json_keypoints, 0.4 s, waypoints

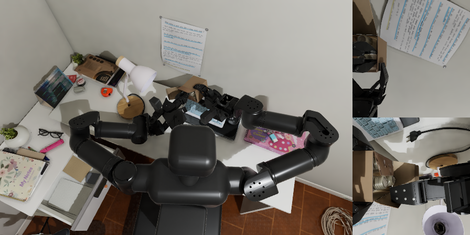R 446 -43 190, 60 72 -34, 23 25 94, 81. L 419 13 218, 80 -59 13, -59 -72 36, 10. Camera -164 47 1064, 47 1 -88, 3 -100 1
{"right": {"points": [373.5, -129.1, 231.0, 434.4, -55.0, 143.1, 457.6, -30.1, 237.7]}, "left": {"points": [323.6, 84.0, 202.9, 410.7, 2.6, 223.3, 428.2, 24.1, 212.7]}}

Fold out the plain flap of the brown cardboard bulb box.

{"right": {"points": [373.9, -128.6, 231.3, 436.1, -54.4, 145.9, 457.2, -30.0, 235.7]}, "left": {"points": [322.0, 92.4, 213.9, 399.0, -2.8, 222.7, 429.7, 34.4, 204.4]}}
